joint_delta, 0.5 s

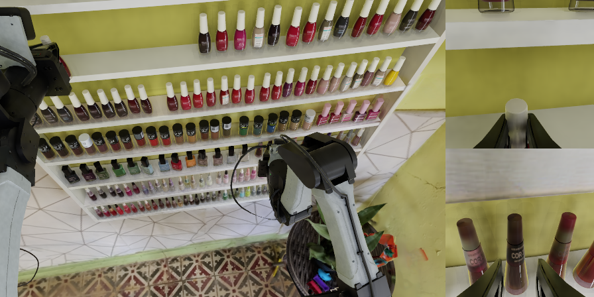R joints 15 142 41 87 24 5, 465 -195 -80, 96 -16 -21, -16 -99 2, 27. L joints 8 76 80 -10 14 2, 434 275 371, 99 -9 -10, -9 -100 0, 15. Camera -28 40 677, 57 -9 -82, -15 -99 0

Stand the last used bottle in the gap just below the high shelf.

R524402383478522535501 L361395320576327478494
